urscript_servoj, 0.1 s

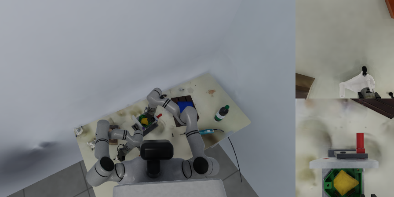R joints 94 100 -118 -42 -102 -95 283, 381 -5 188, 0 7 -100, -81 -59 -4, 15. L joints -64 -100 155 99 110 102 -202, 164 219 48, -12 45 -88, -97 -26 0, 24. Camera -146 48 1287, 54 -4 -84, -4 -100 2
servoj([1.6457, 1.7458, -2.0638, -0.7417, -1.7857, -1.6647, 4.9471]) # right
rq_move(195) # right
servoj([-1.1129, -1.7536, 2.7074, 1.7228, 1.9159, 1.7781, -3.5177]) # left
rq_move(162) # left

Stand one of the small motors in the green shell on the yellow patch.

servoj([1.6415, 1.7422, -2.0618, -0.7485, -1.7824, -1.6673, 4.9450]) # right
servoj([-1.1095, -1.7551, 2.7043, 1.7227, 1.9187, 1.7820, -3.5162]) # left
rq_move(255) # left
